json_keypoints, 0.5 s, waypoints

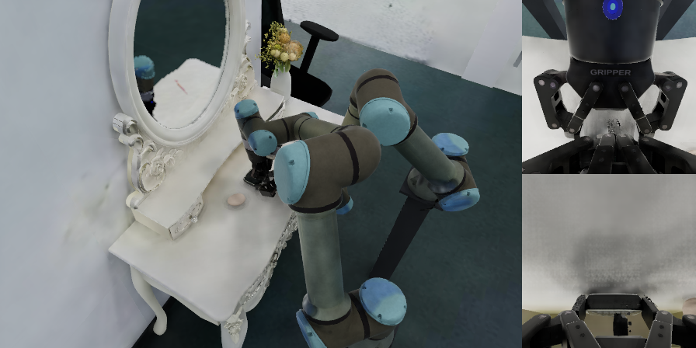R 524 9 17, 85 0 -53, 0 100 0, 67. L 504 14 38, -24 0 -97, 0 100 0, 0. Camera 60 790 1158, 33 -55 -77, -85 -52 1
{"right": {"points": [422.4, 9.2, 79.9, 524.1, -34.5, 16.4, 524.4, 52.5, 16.6]}, "left": {"points": [533.3, 13.9, 154.7, 504.1, 23.8, 38.3, 504.1, 3.8, 38.3]}}

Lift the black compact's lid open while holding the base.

{"right": {"points": [422.4, 9.2, 80.0, 524.1, -26.7, 16.5, 524.4, 44.6, 16.7]}, "left": {"points": [529.1, 12.7, 137.9, 501.4, 23.2, 21.1, 501.4, 3.0, 21.1]}}
